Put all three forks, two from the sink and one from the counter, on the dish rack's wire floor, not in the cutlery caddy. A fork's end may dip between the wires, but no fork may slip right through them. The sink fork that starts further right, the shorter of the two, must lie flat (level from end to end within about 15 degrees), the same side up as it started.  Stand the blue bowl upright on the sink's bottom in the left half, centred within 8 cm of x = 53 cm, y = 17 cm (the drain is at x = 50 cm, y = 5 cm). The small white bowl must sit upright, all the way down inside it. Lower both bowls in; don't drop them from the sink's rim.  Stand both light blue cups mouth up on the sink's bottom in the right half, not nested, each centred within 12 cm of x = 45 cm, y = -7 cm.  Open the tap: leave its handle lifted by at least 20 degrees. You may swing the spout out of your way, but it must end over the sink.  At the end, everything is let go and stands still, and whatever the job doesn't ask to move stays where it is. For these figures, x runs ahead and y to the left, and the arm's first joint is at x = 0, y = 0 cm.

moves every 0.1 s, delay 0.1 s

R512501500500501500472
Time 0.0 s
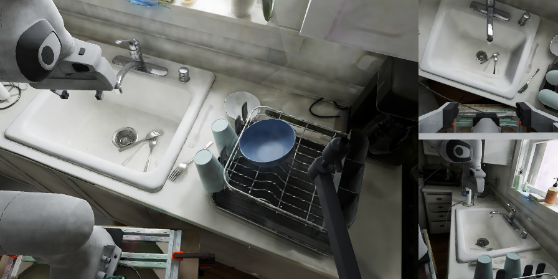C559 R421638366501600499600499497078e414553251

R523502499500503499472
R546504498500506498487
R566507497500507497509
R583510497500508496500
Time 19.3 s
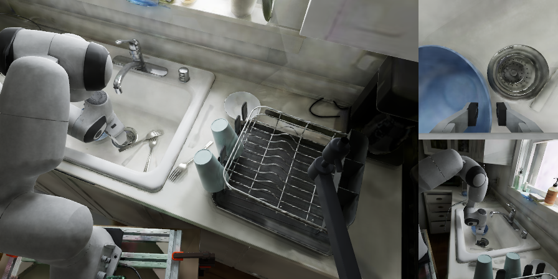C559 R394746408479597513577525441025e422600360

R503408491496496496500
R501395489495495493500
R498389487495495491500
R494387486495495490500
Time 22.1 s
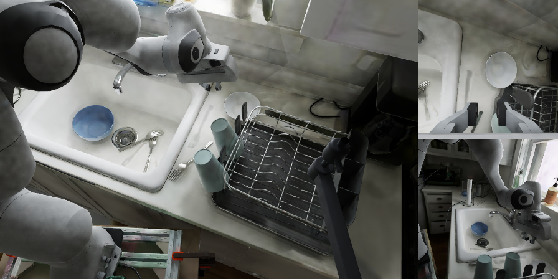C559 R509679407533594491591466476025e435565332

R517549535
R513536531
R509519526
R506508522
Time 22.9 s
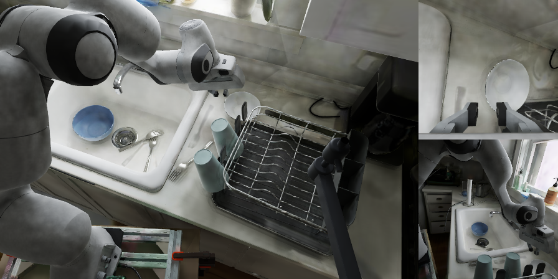C559 R514692414533594491591466477025e440576343

R500504504
R500503501
hold
hold
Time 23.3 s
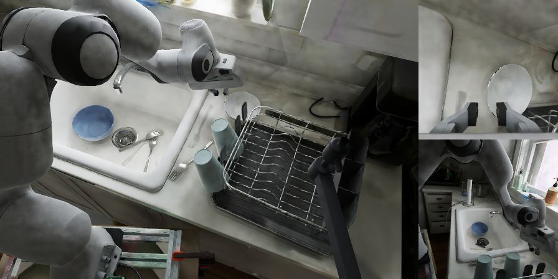C559 R514694416533594492591466478025e440578344

R500498499
R500498499
R500498499
R499498498
R499498498
R499498498
R499498498
R499498498
R499498499
R499498499
R498499499
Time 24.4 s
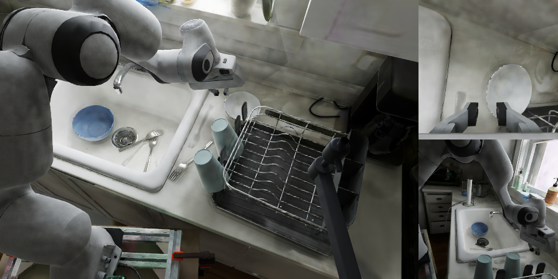C559 R514693416533594492591466478025e440578344

R499499499
R499499498
R499499498
R499499498
R502510497500500500507
R506522497500500500507
R509531496
R513539497
R515541499
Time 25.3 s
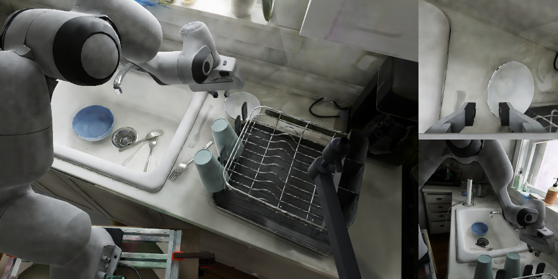C559 R515696415533594491591466477031e440579345

R516539501
R514528505
R511519508
R509512510
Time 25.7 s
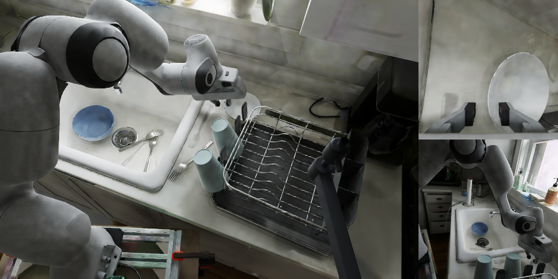C559 R517704412533594490591466477031e442583347

R507508511
R507508510
R506509509
R506510507
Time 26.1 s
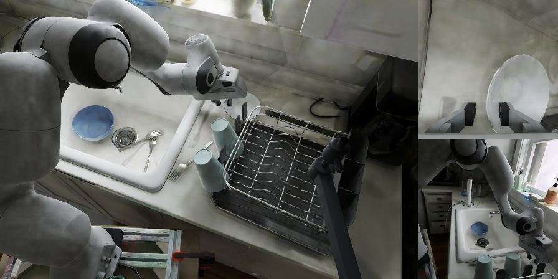C559 R518705413533594491591465477031e443585348

R504509505
R503506503
R501502502
R499498501
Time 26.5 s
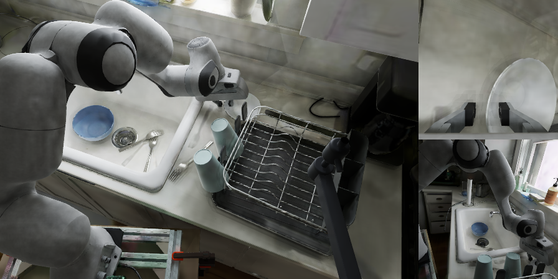C559 R519708414533594492591466478031e444587349

R499496500
R498496499
R498497498
R498497498
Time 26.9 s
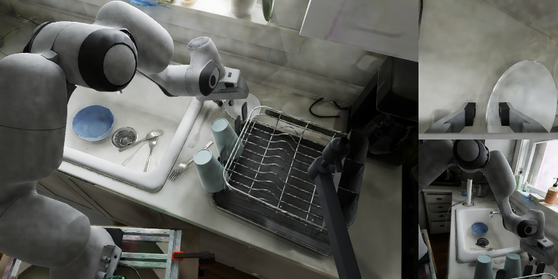C559 R519707415534594492591465478031e444587349

R498497498
R498497498
R498497498
R498497498
R498498497
R498498497
R498499497
R498500496
R498500497
R498500497
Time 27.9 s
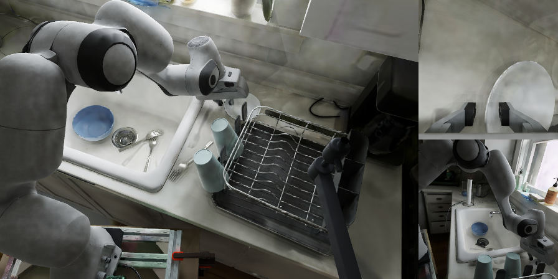C559 R519707415534594492591466477031e444587349

R499500498
R499500500
hold
hold
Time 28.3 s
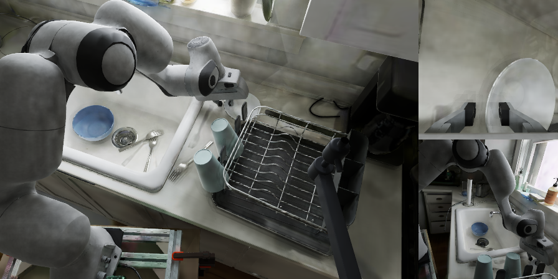C559 R519707415533594492591466478031e444587349

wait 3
R501500500500500500494
R501500500500500500494
R501500500500500500489
R501500500500500500489
R501500500500500500494
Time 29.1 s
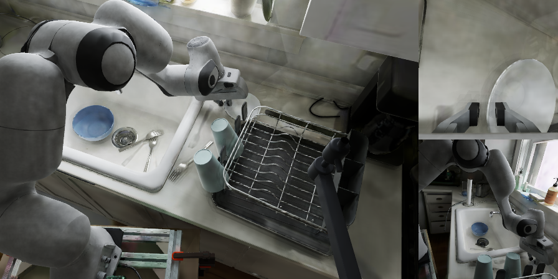C559 R519707415533594492591466478009e444587349

R501500500500500500495
R500501500500500500493
R500501500500500500495
R500503500500500500495
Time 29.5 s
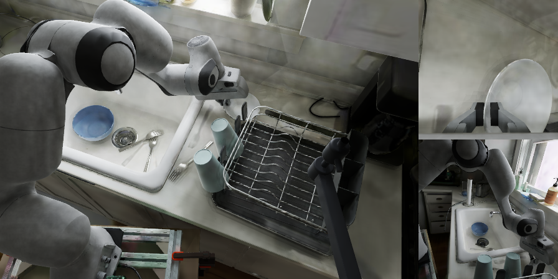C559 R519706415533594492591466477008e444586349

R500503500500500500495
R500503500500500500504
R500503500
R500503500
R500503500
R500503500
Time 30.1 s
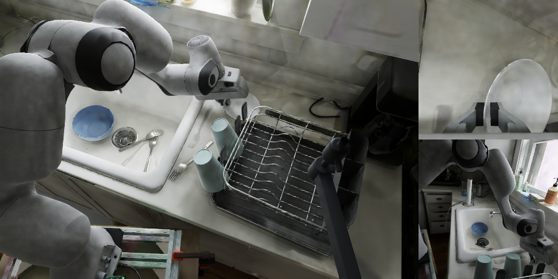C559 R519706415533594492591466477008e444586348

R500503500
R500503500
R500503500
R500503500
R500503500
R500503500
R496491504
R492480508
R484457514
R476435520500499501500
R468412514501495502500
R463398505503492503504
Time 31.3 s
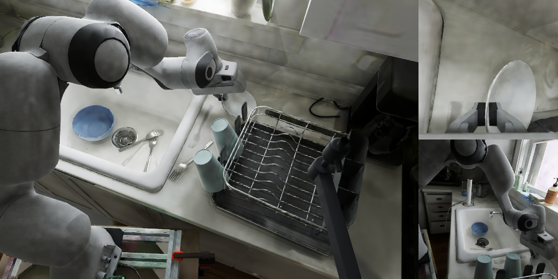C559 R515699418533594492592466479004e442582346

R459393489504487505500
R457393474505484506500
R447401464504476505500
R438410459504470504500
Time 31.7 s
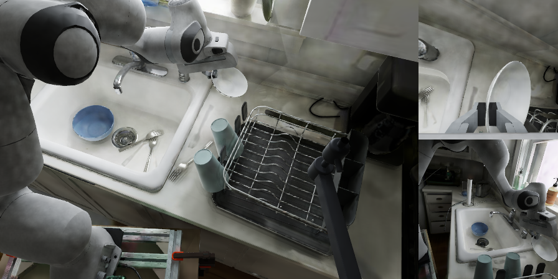C559 R503669419529596500596471493004e434564331

R428427460503463501500
R422440462502458499500
R421456466502455496500
R423466470502454493500
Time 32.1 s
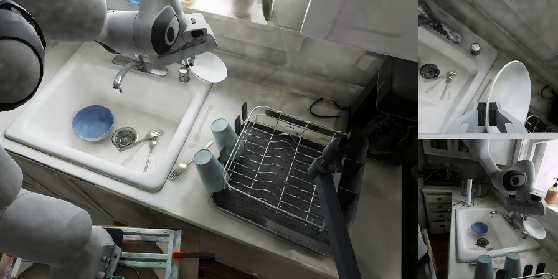C559 R484654412523597511594475525004e428552312

R426474473502454491500
R429477474502453491500
R430478477502453491500
R431479478502453491500
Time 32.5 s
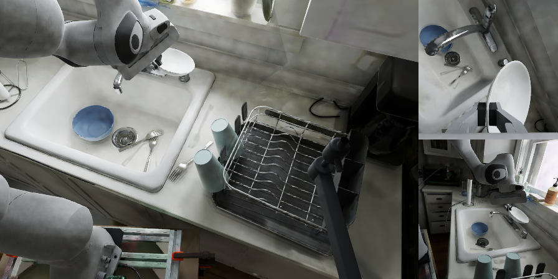C559 R458650406519596521566472569004e422547296

R431483482502454492500
R431488485502454492500
R431497490501454493500
R431505494501454493500
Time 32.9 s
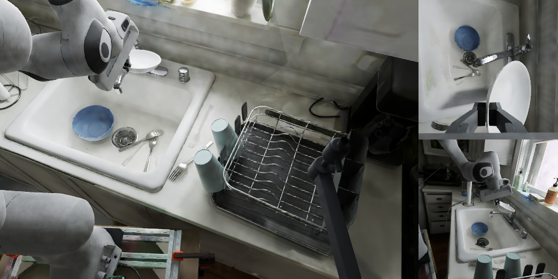C559 R436650402513595527524470592004e420546288

R431516501500454494500
R432525507498455495500
R433537515497455495500
R434548523496456495500
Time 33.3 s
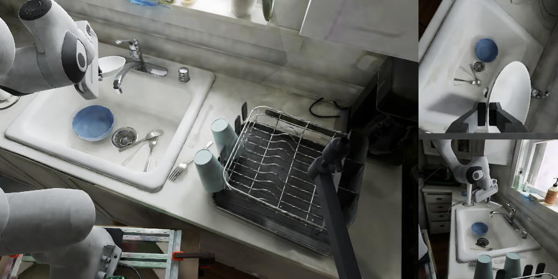C559 R413657401504596528477474594004e418547292

R438560528496458495500
R442568532496461496500
R451577533497468497500
R458583532497473499500
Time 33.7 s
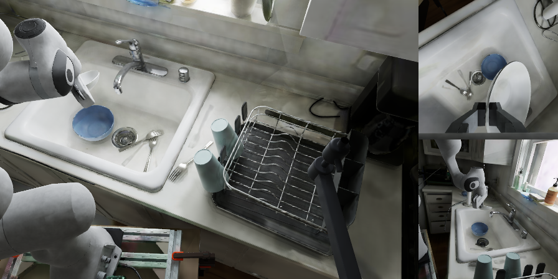C559 R395678404496598522439481577004e412552311

R471589528498482502500
R483592526499488505500
R493589524501494506500
R498585522501498507500
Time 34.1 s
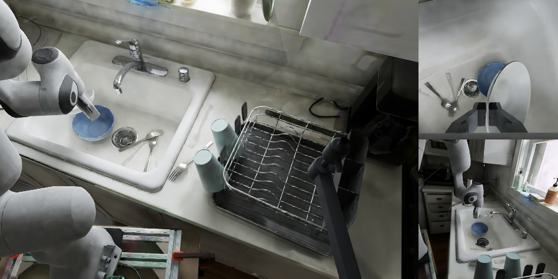C559 R388706406491598516428482567004e408566335

R498571522502500507500
R496560521502500507500
R494541522503500505500
R494527522503499504500
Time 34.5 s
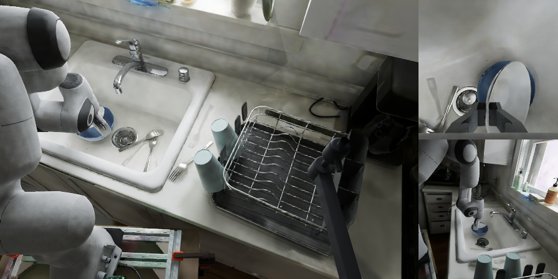C559 R389728406486598515430480568004e412582351

R494511521504498503500
R494499520504498502500
R495493519504498502500
R496491517504498502500
